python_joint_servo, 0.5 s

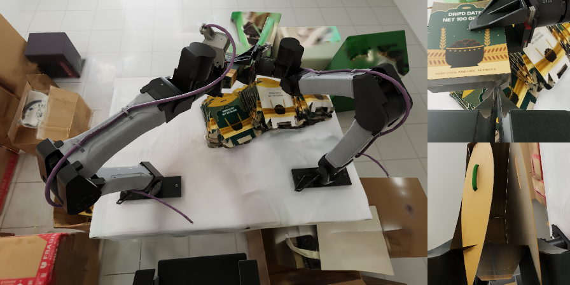R joints 26 99 54 36 -40 97, 348 15 220, 39 91 -13, -26 -3 -96, 46. L joints -48 64 59 -19 -8 -14, 255 53 264, 71 -57 -41, -56 -81 16, 0. Camera -176 132 776, 41 -7 -91, -8 -100 4
right.servo_j([0.460, 1.731, 0.936, 0.621, -0.699, 1.687])
right.gripper.move(0.046)
left.servo_j([-0.832, 1.120, 1.029, -0.337, -0.143, -0.248])
left.gripper.move(0.000)

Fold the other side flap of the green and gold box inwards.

right.gripper.move(0.040)
left.servo_j([-0.822, 1.157, 1.008, -0.306, -0.153, -0.241])
